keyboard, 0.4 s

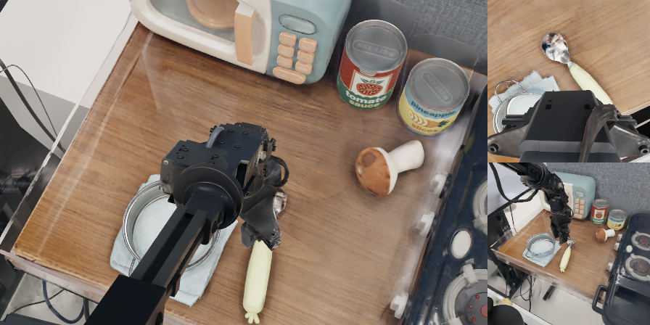R -2 696 247, 2 100 -3, 62 -4 -78, 27. Camera 770, 0 91 40, 100 0 0

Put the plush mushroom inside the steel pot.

> d42 r4 w23 k2 e4 l1
